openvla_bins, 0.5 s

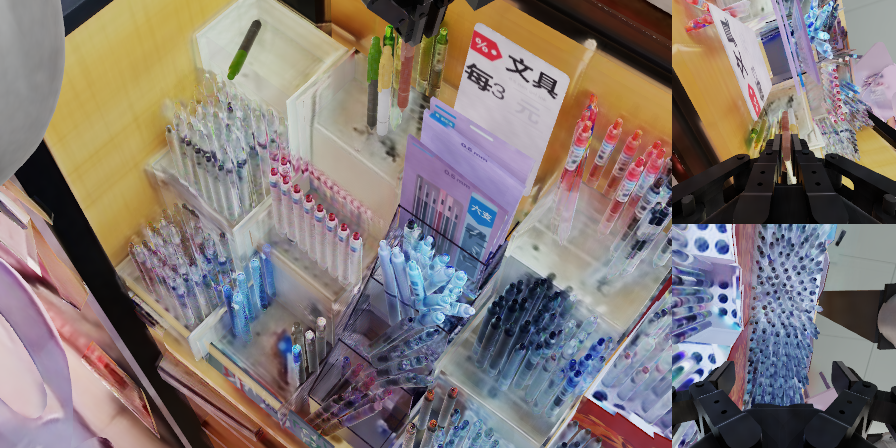R 296 230 577, -2 49 87, -53 73 -43, 85. L 60 -148 624, -7 38 92, -83 49 -26, 8. Camera 914, -1 -48 -88

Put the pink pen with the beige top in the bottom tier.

128 128 128 128 128 128 255 113 140 121 125 142 155 0
